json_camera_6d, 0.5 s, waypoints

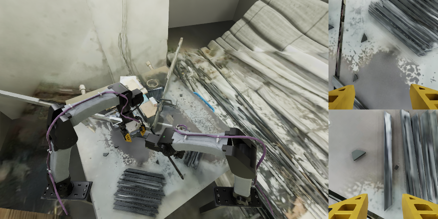R 74 186 758, 32 16 93, 85 39 -36, 31. L -136 130 715, 29 89 34, -84 41 -36, 53. Camera 804, 1 -62 -78
{"right": {"position": [0.074, 0.186, 0.758], "rotation": [0.420, -0.908, 0.012, 0.850, 0.388, -0.356], "gripper": 0.031}, "left": {"position": [-0.136, 0.130, 0.715], "rotation": [0.462, 0.181, -0.868, -0.838, 0.408, -0.361], "gripper": 0.053}}

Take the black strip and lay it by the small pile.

{"right": {"position": [0.069, 0.170, 0.736], "rotation": [0.416, -0.909, -0.004, 0.865, 0.397, -0.306], "gripper": 0.032}, "left": {"position": [-0.136, 0.130, 0.715], "rotation": [0.462, 0.181, -0.868, -0.838, 0.408, -0.361], "gripper": 0.054}}
